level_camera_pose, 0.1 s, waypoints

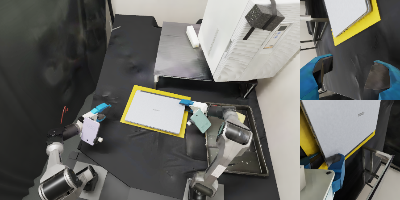R 208 939 553, -64 60 49, -58 -79 22, 31. L -234 881 481, 53 54 65, -34 84 -42, 59. Camera 969, 1 85 53, 100 -1 0
R552735388436560549442421522031 L441720370553554565466584458059

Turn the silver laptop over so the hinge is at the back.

R551734387434559547442421519026 L441720370554554565466584458060
